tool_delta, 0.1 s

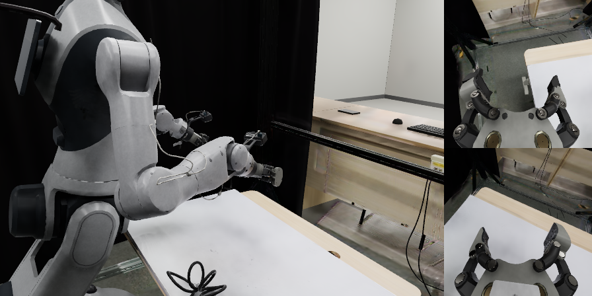R 140 457 1174, 52 51 69, 82 -8 -56, 121. L -42 467 1515, 77 57 28, 34 0 -94, 121. Camera 646, 0 29 96, 100 0 0

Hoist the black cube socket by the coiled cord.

R508461490514502480500
